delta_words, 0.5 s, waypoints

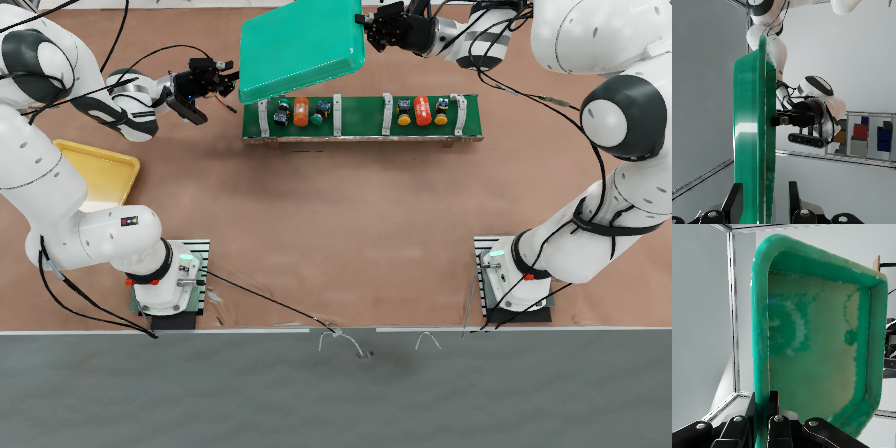R 48 627 651, -96 -28 -2, -29 96 0, 10. L -275 763 636, 93 -37 3, 37 93 0, 36. Camera 1068, -1 96 27, 100 1 0

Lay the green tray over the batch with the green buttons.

R tipaway 0 close 10 L right 11 up 7 away 2 tipaway 1 ccw 1 open 1
